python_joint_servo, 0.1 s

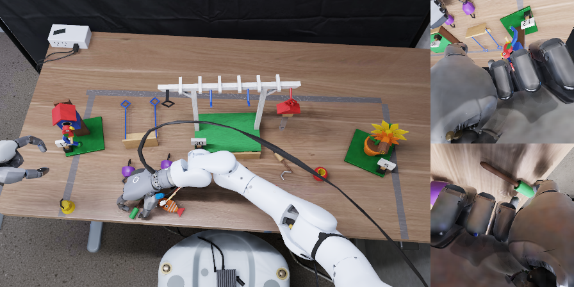R joints -15 0 -68 -58 -45 37 24, 323 285 19, -30 14 -94, -41 -91 0, 34, tips -48 -144 236, -44 -184 236, -20 -146 137, 1 -146 132, 19 -154 122. L joints 94 39 -58 -115 4 -12 -57, 369 470 277, 16 -51 -84, 93 37 -4, 46, tips -39 142 234, -37 198 235, -8 146 136, 12 148 131, 31 153 121. Camera 26 25 1133, 43 2 -90, 5 -100 0
right.servo_j([-0.266, -0.008, -1.192, -1.015, -0.789, 0.642, 0.421])
right.gripper.move(0.034)
right.move_thumb(-0.048, -0.144, 0.236)
right.move_index(-0.044, -0.184, 0.236)
right.move_middle(-0.020, -0.146, 0.137)
right.move_ring(0.001, -0.146, 0.132)
right.move_little(0.019, -0.154, 0.122)
left.servo_j([1.640, 0.673, -1.019, -2.011, 0.066, -0.213, -0.987])
left.gripper.move(0.046)
left.move_thumb(-0.039, 0.142, 0.234)
left.move_index(-0.037, 0.198, 0.235)
left.move_middle(-0.008, 0.146, 0.136)
left.move_ring(0.012, 0.148, 0.131)
left.move_little(0.031, 0.153, 0.121)

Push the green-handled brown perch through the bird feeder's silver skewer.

right.servo_j([-0.268, 0.003, -1.198, -0.991, -0.796, 0.646, 0.402])
right.gripper.move(0.035)
right.move_thumb(-0.047, -0.144, 0.236)
right.move_index(-0.044, -0.183, 0.235)
left.gripper.move(0.049)
left.move_thumb(-0.038, 0.142, 0.234)
left.move_index(-0.037, 0.197, 0.235)
